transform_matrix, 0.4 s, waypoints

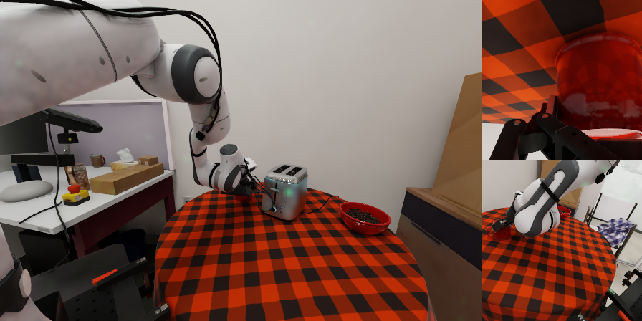R 733 269 48, 57 31 -76, -49 87 -1, 85. Camera 139 -330 422, 67 70 -25, 72 -69 -1
matrix: -0.663 -0.490 0.566 0.733 -0.377 0.872 0.313 0.269 -0.647 -0.006 -0.763 0.048; gripper: 0.085

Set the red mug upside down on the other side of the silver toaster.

matrix: -0.671 -0.489 0.557 0.730 -0.377 0.872 0.312 0.267 -0.639 0.000 -0.769 0.046; gripper: 0.090
